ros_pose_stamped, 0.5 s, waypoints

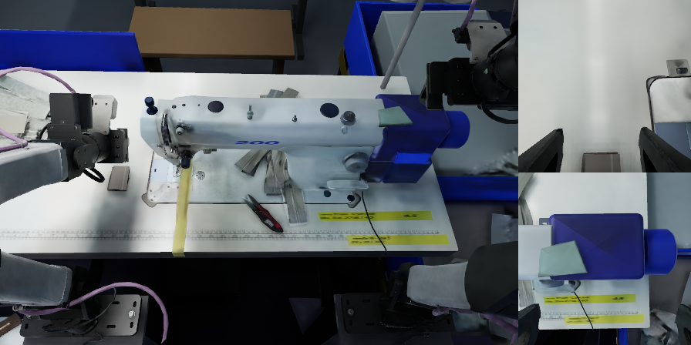R 276 -337 318, 47 -2 -88, -1 -100 2, 90. L 347 280 91, 67 -3 -74, -3 -100 1, 49. Camera -134 -1 758, 52 -4 -85, -2 -100 4
right_pose: {position: {x: 0.2762, y: -0.3369, z: 0.3184}, orientation: {x: 0.970, y: -0.005, z: 0.241, w: 0.011}}
right_gripper: {position: 0.0896}
left_pose: {position: {x: 0.3468, y: 0.2803, z: 0.0912}, orientation: {x: 0.933, y: -0.012, z: 0.359, w: 0.009}}
left_gripper: {position: 0.0495}

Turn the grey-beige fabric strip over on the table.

right_pose: {position: {x: 0.2762, y: -0.3369, z: 0.3185}, orientation: {x: 0.970, y: -0.005, z: 0.242, w: 0.011}}
left_pose: {position: {x: 0.3142, y: 0.2831, z: 0.0627}, orientation: {x: 0.916, y: -0.002, z: 0.402, w: 0.001}}
left_gripper: {position: 0.0636}
